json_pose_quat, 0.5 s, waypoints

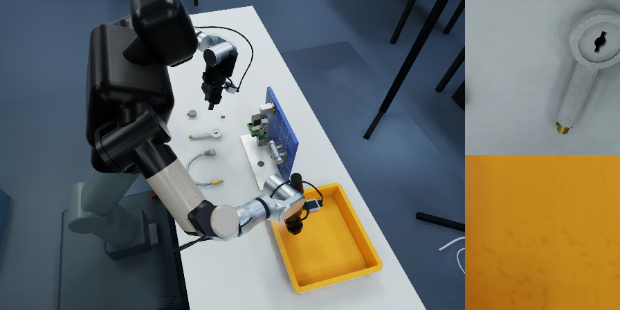R 422 -320 40, 26 0 -97, 2 -100 0, 30. L 240 235 157, -23 -1 -97, 7 -100 0, 46. Camera 92 -727 1114, 15 57 -81, 97 -26 0
{"right": {"position": [0.422, -0.320, 0.040], "rotation": [0.000, 0.991, 0.008, 0.131], "gripper": 0.030}, "left": {"position": [0.240, 0.235, 0.157], "rotation": [0.003, 0.992, 0.033, -0.118], "gripper": 0.046}}

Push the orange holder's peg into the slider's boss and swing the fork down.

{"right": {"position": [0.423, -0.320, 0.062], "rotation": [0.000, 0.991, 0.008, 0.132], "gripper": 0.000}, "left": {"rotation": [0.003, 0.992, 0.033, -0.119], "gripper": 0.047}}
